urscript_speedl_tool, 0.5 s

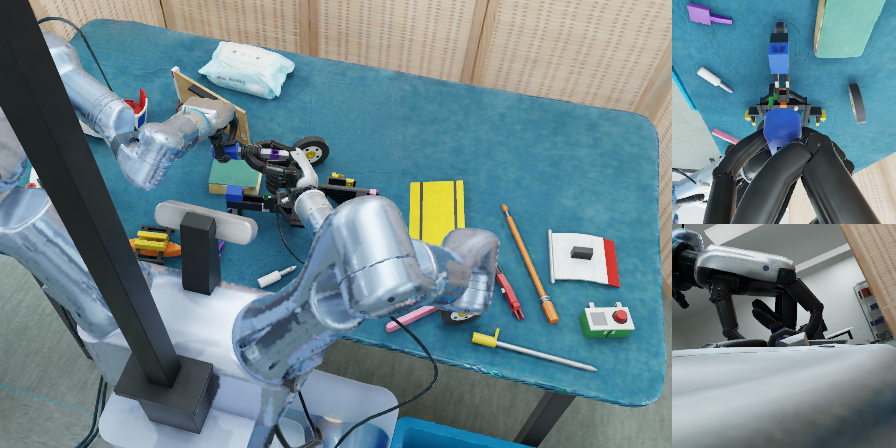R -142 882 807, -85 -45 29, 13 37 92, 27, tips -7 98 113, -25 119 141, -25 80 84, -39 82 69, -57 80 62. L -182 883 811, 51 86 -9, 12 3 99, 23, tips 25 94 113, 55 113 139, 46 80 85, 53 84 62, 67 80 48. Camera 1058, 1 80 59, 100 -1 0

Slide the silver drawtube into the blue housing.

speedl(in_tool([-0.001, 0.000, -0.007, -0.01, 0.00, -0.01]), a=5) # right
rq_move(161) # right
set_thumb([-0.002, -0.003, 0.005]) # right
set_index([0.000, 0.003, 0.001]) # right
set_middle([0.000, 0.000, 0.000]) # right
set_ring([0.000, 0.000, 0.000]) # right
set_little([0.000, 0.000, 0.000]) # right
speedl(in_tool([-0.002, -0.001, 0.002, 0.01, -0.01, 0.00]), a=5) # left
rq_move(255) # left
set_thumb([0.000, 0.000, 0.000]) # left
set_index([0.000, 0.000, 0.000]) # left
set_middle([0.000, 0.000, 0.000]) # left
set_ring([0.000, 0.000, 0.000]) # left
set_little([0.000, 0.000, 0.000]) # left
